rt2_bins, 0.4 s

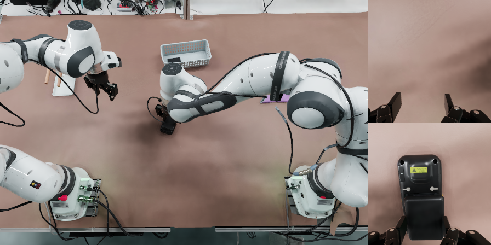R 280 96 44, -21 7 -98, -36 -93 1, 56. L 359 377 166, -22 8 -97, -37 -93 0, 66. Camera -98 28 1036, 35 0 -94, -1 -100 0

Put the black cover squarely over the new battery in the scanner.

0 128 128 128 129 128 127 36 128 128 128 128 128 128 63
